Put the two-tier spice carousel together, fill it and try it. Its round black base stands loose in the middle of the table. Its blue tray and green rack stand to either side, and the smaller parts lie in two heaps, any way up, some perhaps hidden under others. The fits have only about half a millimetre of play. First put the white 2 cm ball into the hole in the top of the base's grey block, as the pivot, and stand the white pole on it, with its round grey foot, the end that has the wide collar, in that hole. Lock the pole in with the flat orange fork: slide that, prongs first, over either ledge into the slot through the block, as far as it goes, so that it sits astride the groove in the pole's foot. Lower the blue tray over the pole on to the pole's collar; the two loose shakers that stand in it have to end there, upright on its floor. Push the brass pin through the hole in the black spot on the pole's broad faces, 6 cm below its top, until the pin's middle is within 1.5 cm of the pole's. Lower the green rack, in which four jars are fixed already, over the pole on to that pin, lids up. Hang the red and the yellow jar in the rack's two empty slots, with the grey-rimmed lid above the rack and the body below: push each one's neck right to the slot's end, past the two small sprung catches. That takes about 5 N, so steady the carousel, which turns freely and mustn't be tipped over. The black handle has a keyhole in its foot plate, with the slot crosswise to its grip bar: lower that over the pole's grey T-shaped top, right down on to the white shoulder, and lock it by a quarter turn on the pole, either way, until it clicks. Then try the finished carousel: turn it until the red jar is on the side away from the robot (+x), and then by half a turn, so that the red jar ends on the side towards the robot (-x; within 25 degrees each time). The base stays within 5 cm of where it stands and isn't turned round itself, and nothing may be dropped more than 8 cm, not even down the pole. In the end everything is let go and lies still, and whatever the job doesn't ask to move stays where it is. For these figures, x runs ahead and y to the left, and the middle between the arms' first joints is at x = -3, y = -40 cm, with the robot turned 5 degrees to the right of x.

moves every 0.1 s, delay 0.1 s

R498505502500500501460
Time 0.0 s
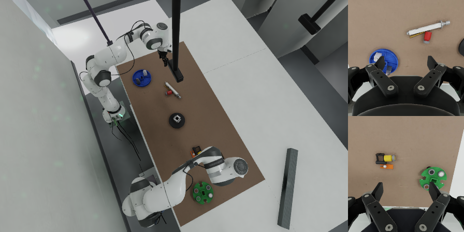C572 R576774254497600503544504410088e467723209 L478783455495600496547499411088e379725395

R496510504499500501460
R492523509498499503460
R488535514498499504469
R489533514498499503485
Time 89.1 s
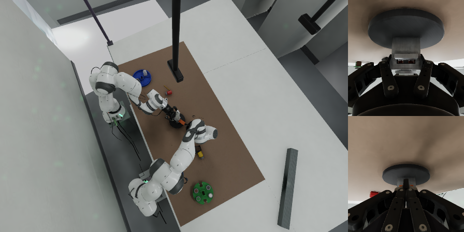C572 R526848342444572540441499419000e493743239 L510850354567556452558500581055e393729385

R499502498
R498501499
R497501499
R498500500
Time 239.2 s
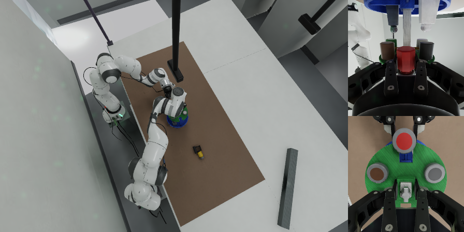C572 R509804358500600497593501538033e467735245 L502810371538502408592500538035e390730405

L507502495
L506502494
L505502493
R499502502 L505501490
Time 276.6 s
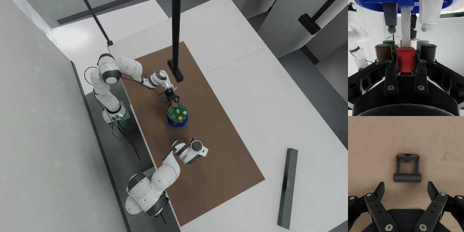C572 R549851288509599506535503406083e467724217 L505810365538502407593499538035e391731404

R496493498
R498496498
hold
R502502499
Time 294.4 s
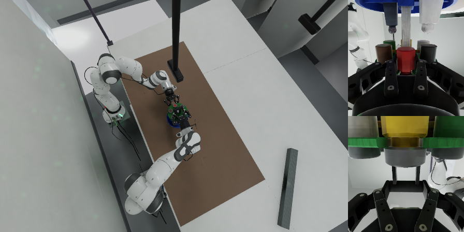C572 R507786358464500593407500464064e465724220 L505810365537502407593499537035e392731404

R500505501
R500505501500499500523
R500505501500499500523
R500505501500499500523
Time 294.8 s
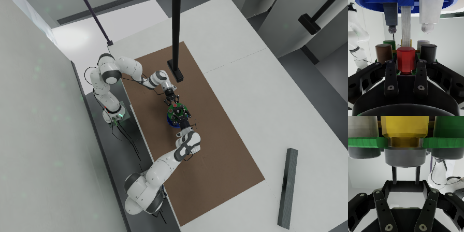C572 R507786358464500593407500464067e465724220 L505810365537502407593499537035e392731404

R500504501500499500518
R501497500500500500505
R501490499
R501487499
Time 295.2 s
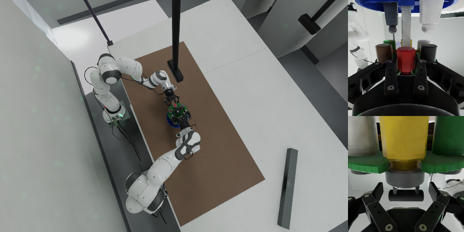C572 R506790359463501593407500463087e466725221 L505810365537502407593499537035e392731404

R501489498
R500491497
R499494496
R498496496
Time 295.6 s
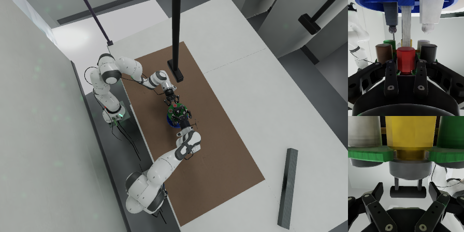C572 R507788359463500593407501463087e466725221 L505810365537502407593499537035e392731404

R498498497
R498500497
R498502497497500500500
R498503497495500499500
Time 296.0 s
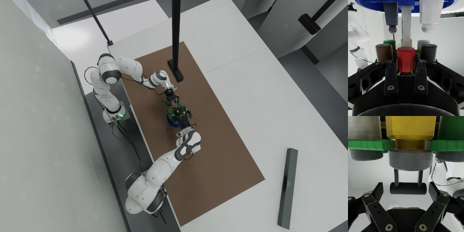C572 R507786359463500593407501464087e466724220 L505810365537502407593499537035e392731404

R498504497492500497500
R498504498489499495500
R499503498486499494500
R500502499483499492500
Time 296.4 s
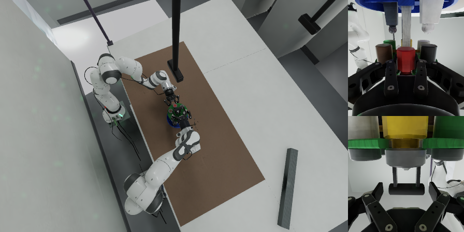C572 R506787358463508593407499463087e464724218 L505810365537502407593499537035e392731404

R501500501482500491500
R502500503480500490500
R502500504478500490500
R502500505480500491500
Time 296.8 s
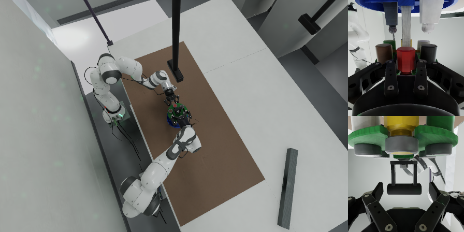C572 R506788356465530589407500463087e461723216 L505810365537502407593499537035e392731404

R503500506484500492500
R503501506486500493500
R504503506486500493500
R504503506486500493500
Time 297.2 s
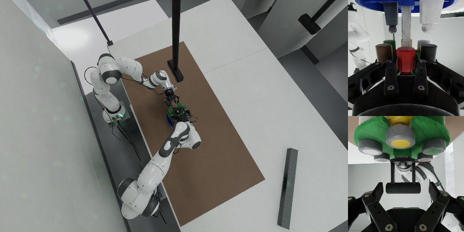C572 R506788356467546582407499463087e459722215 L505810365537502407593499537035e392731404

R503501507486500493500
R503500507486500493500
R503500507486500493500
R503500507486499492500
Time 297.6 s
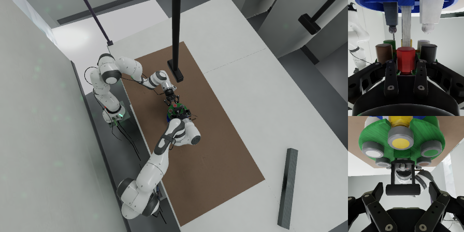C572 R506789355470560574407499463087e458722215 L505810365537502407593499537035e392731404

R504501508486499492500
R504501509486499493500
R504502509486499493500
R504503510486499494500
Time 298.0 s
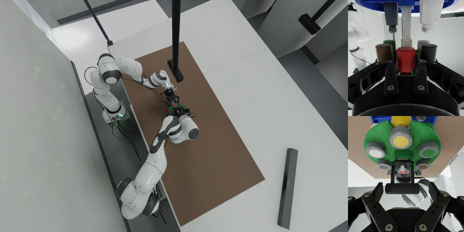C572 R506788354476572565407501464087e458722215 L505810365537502407593499537035e392731404

R504504511485499494500
R505506512485498495500
R506506513485498495500
R507507514485498495500
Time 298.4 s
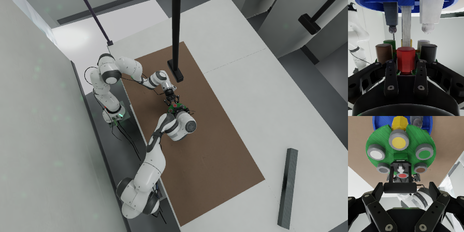C572 R505788353480582554407501463087e458723217 L505810365537502407593499537035e392731404

R507507514485499494500
R507506514486499494500
R506506514486499494500
R506505513490499496500
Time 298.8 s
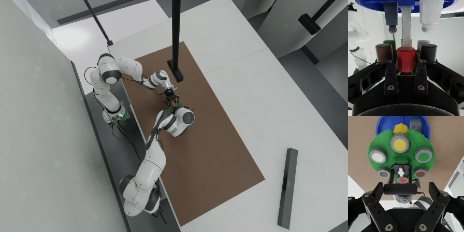C572 R506788353485589542407502463087e460724220 L505810365537502407593499537035e392731404

R507505513493499498500
R507506513496498499500
R507506511497498499500
R507506511497499498500
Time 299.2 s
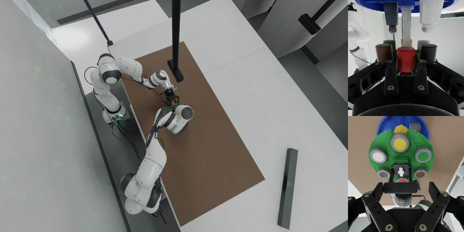C572 R505788354485591539407501463087e462724223 L505810365537502407593499537035e392731404

R507506510497499498500
R506505510
R504503508
R503501505
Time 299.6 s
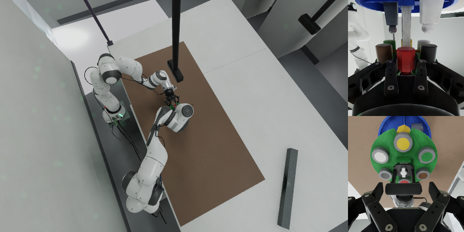C572 R507790356486592537407501462087e463725225 L505810365537502407593499537035e392731404

R502499501
R500497499
R499497497
R499498497
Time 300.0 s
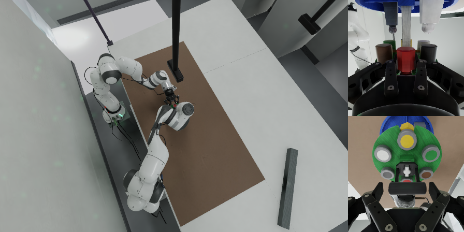C572 R508789357486592536407501462087e464726227 L505810365537502407593499537035e392731404

R498499497
R499500496
R499500497
R499500496
R499500496
R499500497
R498500497
R498500497
R499500497
R499501497
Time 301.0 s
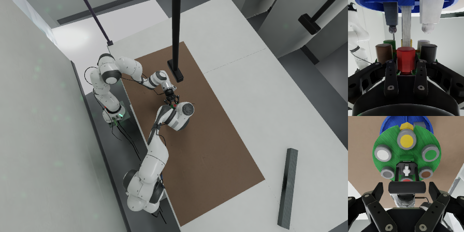C572 R507789357487592536407501462087e464726226 L505810365537502407593499537035e392731404

hold
hold
hold
R501500501494500497500
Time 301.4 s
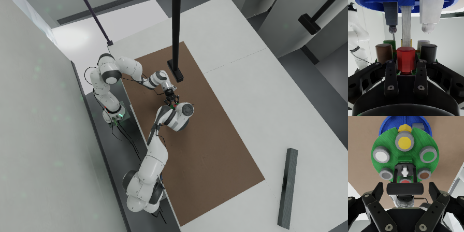C572 R507789356486592536407501462087e463726226 L505810365537502407593499537035e392731404

R502500501487500495500
R500498502482500494500
R500497509481500494500
R502499516483499494500
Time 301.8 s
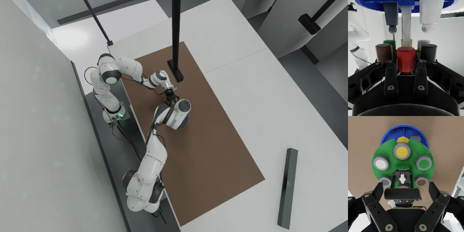C572 R506789351494598521407502462087e464727229 L505810365537502407593499537035e392731404

R504503519484499495500
R505505520487500497500
R505505519489500498500
R504505517492500499500
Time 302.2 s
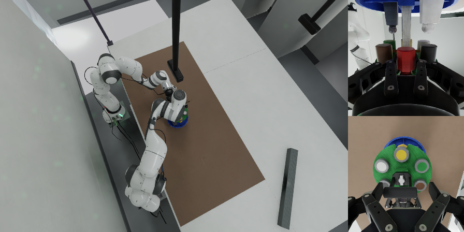C572 R507788351500600507408503462087e466730236 L505810365537502407593499537035e392731404

R504504515494499499500
R503503514497499500500
R502503513
R501503512499500501460
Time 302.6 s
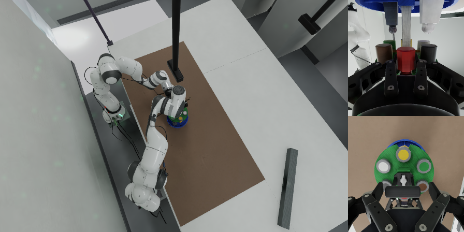C572 R507789353501600503408502462087e468733241 L505810365537502407593499537035e392731404

R501503511499500501460
R501502511499500501460
R501500510500500500460
R500500508501500500460
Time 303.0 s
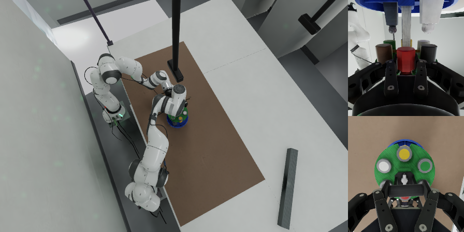C572 R508789353501600501408501462065e468734242 L505810365537502407593499537035e392731404

R500500507501500500460
R499500506502500500460
R499500505
R499500505 L500500498
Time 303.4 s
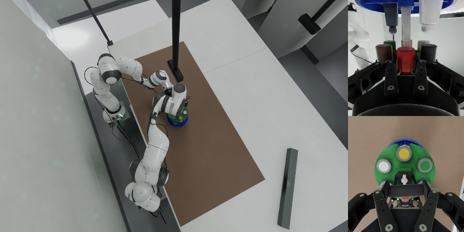C572 R508789354501600500408501462065e469735244 L505810365538502407593499538035e391731404

R499500504 L500500498
R499500504 L500500498
R499501504 L500500498
R500501503 L500500498
R500501503501496500490 L500500498
R500501503501492500490 L500500498
R500501503501482500490 L500500498
R500501503501473501490 L500500498
R500501503501462501490 L500500498
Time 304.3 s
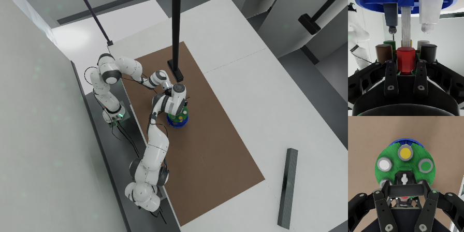C572 R508789355501600501412502452065e469735244 L505810365538502407593499538035e391731404

R500501503501455501490 L500500498
R499502502501447502490 L500500498
R497502502500441502490 L504500500
R495502502500438502490 L508501503
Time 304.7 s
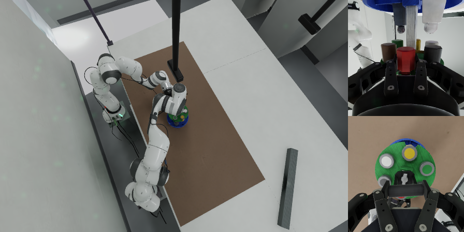C572 R509789355501600501437502423065e470735244 L502810364535501406594500535035e391730403

R493502501500436502490 L513501507501496500490
R491502500499438502490 L518501512501494500490
R488502498498440502490 L521501518501493500490
R486502496498447503490 L520500521501493500490
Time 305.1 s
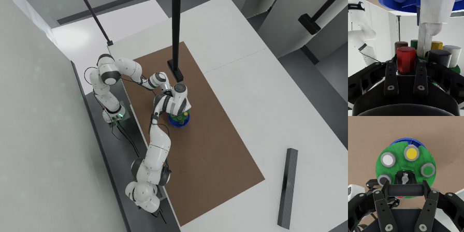C572 R512789356501600503497503400065e471736244 L500810360531501405595500531035e391730402

R486502495498452503490 L520500521501493500490
R485502495498463503490 L520500521501493500490
R485502496498471503490 L520500521501492500490
R485502496498480503490 L520500521501492500490
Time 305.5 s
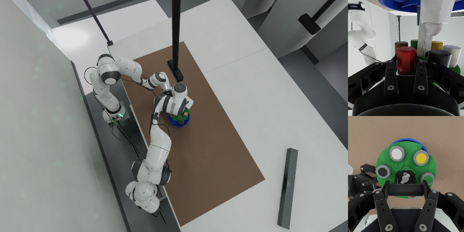C572 R512789356501600502531502405065e472736244 L500810359531501405595499531035e391730402

R485502496498485503490 L520500521501492500490
R485502495498489503490 L520500521500492500490
R485502495499491504490 L520500521500492500490
R485502495499493504490 L520500521500492500490
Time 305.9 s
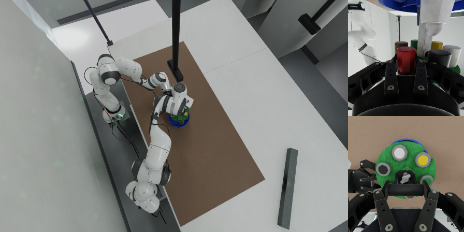C572 R512789356501600502538501407065e472736244 L500810359531501405595499531035e391730402

R485502495499493504490 L520500521500492500490
R485502495499493504490 L520500521500492500490
R485502495499493504490 L520500521500492500490
R488502496498496504490 L516501517500494500490
R492501497498498504490 L513501512500496500490
R495501498498500504490 L509501508500497500490
R498501498498502504490 L505502503500499500490
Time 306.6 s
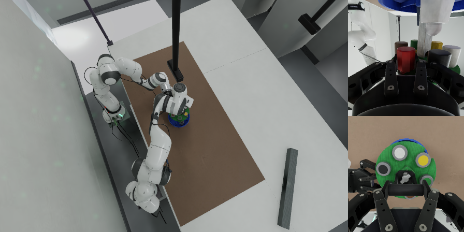C572 R512789357501600502538501408065e472736245 L500810360532501405595499532035e391730402

R499500498498503504490 L503502501
R500500499499504504490 L501502499500500500490
R500500498499503503490 L500502499
R500500498499502503490 L500502499
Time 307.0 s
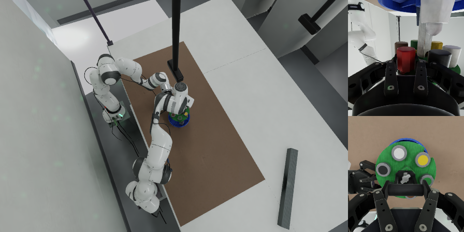C572 R513789357500600500535500406065e473738246 L500810359532501405595499532035e391730402

R499500498499501503516 L500502499500500500514
R499500498500500502516 L500502499500500500509
R499500498500500502516 L500502500500500500509
R498500498500500502512
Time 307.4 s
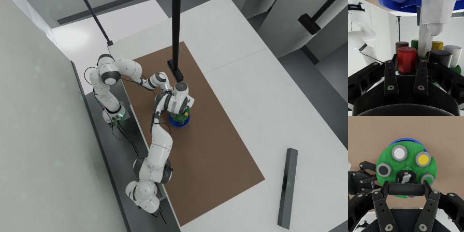C572 R513789357499600500535500406074e473738246 L500811359531502405595500531041e391730402

R498498497 L502498502
R498497496 L503497503
R497497496 L503496503
R498497496 L503496503
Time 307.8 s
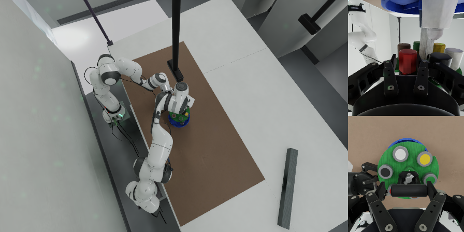C572 R513790358499600501535501406080e474738247 L500812358531502405595500531044e391730402

R498498495 L503496503
R499498495 L503496503
R500499496 L503497503
R500499496 L502498501
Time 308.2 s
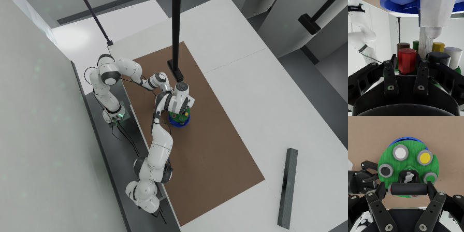C572 R513790357498600500534501406080e474738247 L500811359532502405595499532044e391730402

R500499497
R499499497 L499499504
R499499498 L498500508
R499499498 L494499518499501500505
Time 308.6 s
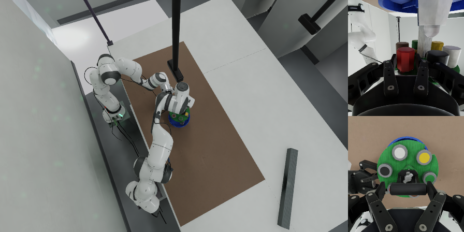C572 R513789357497600500534501406080e474738247 L501811360532502405595499532044e391730403

R500499498 L491499527499501500505
L492499533499502500500
L494500537499503501500
R500502499 L506500535499507501506
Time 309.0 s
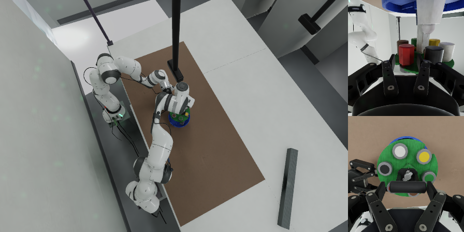C572 R513789357498600500534501406080e474738246 L498810368531502405595498531048e391731405

R500502499 L516501530498510501506
R500502499 L520501521497509502506
L523502516496509502500
L520503513497509503500
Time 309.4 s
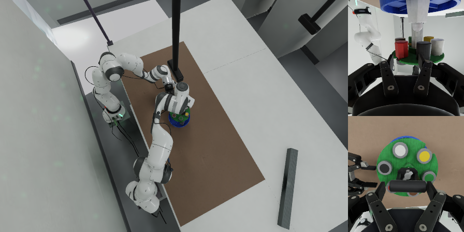C572 R512789356497600500535501406080e474738246 L501810375525502403597497525055e394734411

L518503510497509503500
L516502508498508503500
L514503506499507503500
L511503504499506503500
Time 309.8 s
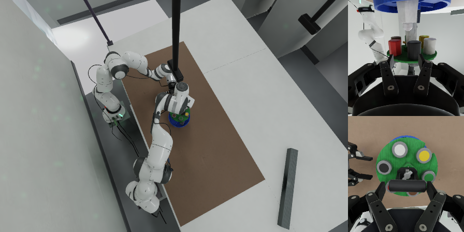C572 R512789356498600500535501406080e473738246 L506810379518499402598497518055e400741418

L509503503500506503500
L508503503500506503500
L508503503500506503500
L507503503500505503500
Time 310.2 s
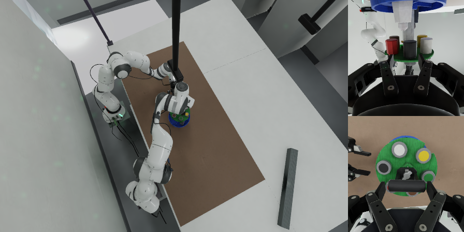C572 R512789356498600500535501406080e473738246 L508809381514499401599497514055e403744420

L505504501500504503500
L503505499500503503500
L501504498500502503500
L500504497501502503500
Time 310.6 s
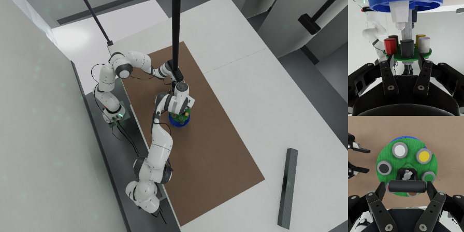C572 R513789356498600500535501406080e473738246 L510810382512498401599497512055e404746422

L499503497501502503500
L500503497501502503500
L500502498
hold
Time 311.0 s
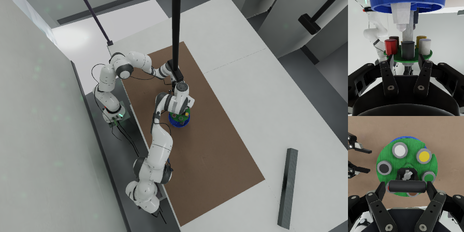C572 R513789356498600500535501406080e473738246 L510810381511499401599499511055e405746421

hold
hold
hold
hold
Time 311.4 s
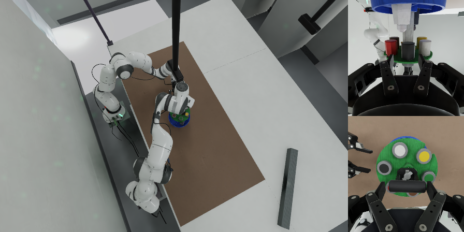C572 R513789356498600500535501406080e473738246 L510811381510499401599500510055e406746421

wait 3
R500499500500501500500 L501499496
R501499499500502500500 L503499491500499499500
R501499499500503500500 L504498483
R501498499500504500500 L506498476500498499500
R500498499500504500500 L507498474500497499500
R500498499500504500500 L507499478500496500500
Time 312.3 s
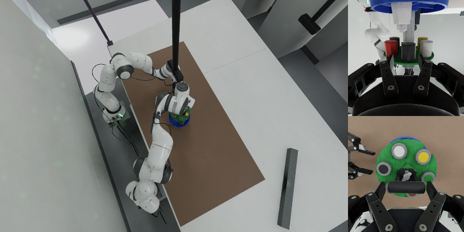C572 R513789356498600500534501406080e473738246 L510810378509500400600499509055e406746420

R499498500500504500500 L506498481499495500500
R498498500500504500500 L505498484499495500500
R498499500500504500500 L504498485499495500500
L503498485499495500500
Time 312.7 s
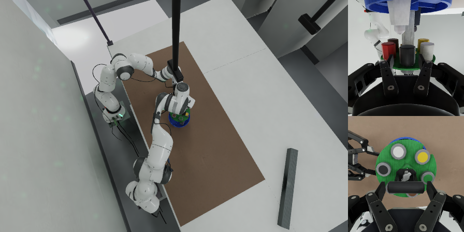C572 R513789356498600500532501405080e473738246 L511811373508500400600499508055e407746419

L503497484499494500500
L503497487499494500500
L502497487499494500500
L502497488500495499500
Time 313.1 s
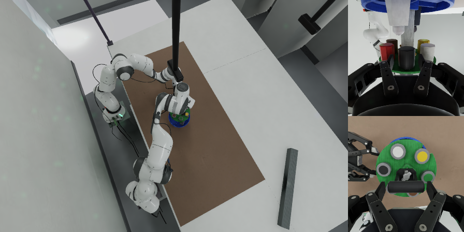C572 R513789356498600500530501405080e473738246 L512811371508499400600500508055e408746419

L502497490500495499500
L502496491500495499500
L501496493500495499500
L501496494500495499500
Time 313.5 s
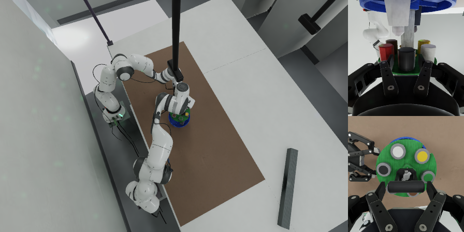C572 R513789356498600500530501405080e473738246 L512811370508499400600500508055e408746418

L501496494500495499500
L501496494500495499500
R500500500500500500460 L499497494500495499460
R501500500500500500460 L497499495501497499460
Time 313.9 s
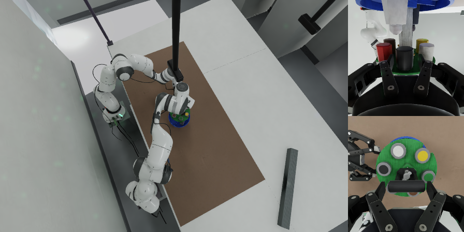C572 R513789356498600500530501405080e473738246 L513810369511498401599500511054e407745417

R501500500500500500460 L496500497501498500460
R501500500500500500460 L498500500500499500463
R501500500500500500460 L499500501500500500464
R501500501500500500460 L499501501499501500464
